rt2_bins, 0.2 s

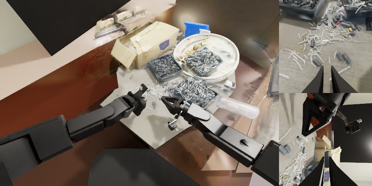R 474 -83 106, 58 81 -7, 8 3 100, 8. L 499 5 45, 53 -55 -64, -73 -68 -1, 14. Base. Camera 217 25 602, 50 0 -86, 1 -100 0

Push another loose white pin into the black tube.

0 128 128 128 128 128 128 249 129 123 121 127 129 127 217 128 128 128
